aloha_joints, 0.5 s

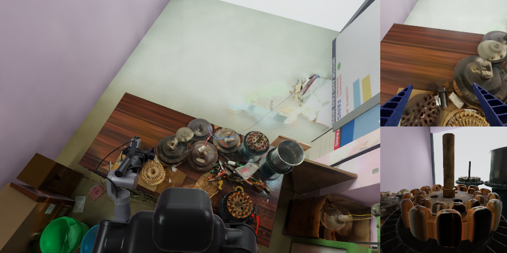R joints 51 -32 24 -98 -24 -67 -98, 153 -290 158, 99 3 14, 3 -100 0, 89. L joints -8 9 7 -137 14 84 92, 439 220 210, 80 -11 -59, -15 -99 -1, 103. Camera 58 -32 1267, 44 0 -90, 3 -100 2
[-0.143, 0.156, 0.114, -2.398, 0.236, 1.461, 1.614, 1.00, 0.884, -0.558, 0.416, -1.715, -0.417, -1.164, -1.715, 0.86]

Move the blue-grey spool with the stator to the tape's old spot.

[-0.143, 0.156, 0.114, -2.398, 0.236, 1.461, 1.614, 1.00, 0.867, -0.541, 0.428, -1.668, -0.412, -1.183, -1.713, 1.00]
